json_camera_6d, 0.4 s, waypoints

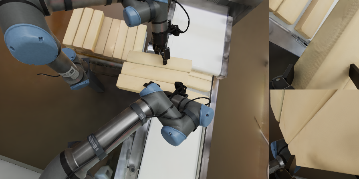R 68 5 681, -60 -30 74, 40 68 61, 88. L 152 -164 731, 19 71 68, 33 61 -72, 88. Camera 969, 6 -19 -98
{"right": {"position": [0.068, 0.005, 0.681], "rotation": [0.690, -0.664, 0.289, 0.403, 0.684, 0.608], "gripper": 0.088}, "left": {"position": [0.152, -0.164, 0.731], "rotation": [0.926, -0.357, 0.121, 0.328, 0.606, -0.725], "gripper": 0.088}}

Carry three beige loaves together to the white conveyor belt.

{"right": {"position": [0.080, 0.022, 0.686], "rotation": [0.691, -0.665, 0.282, 0.405, 0.680, 0.611], "gripper": 0.087}, "left": {"position": [0.164, -0.143, 0.737], "rotation": [0.930, -0.347, 0.122, 0.321, 0.602, -0.731], "gripper": 0.088}}
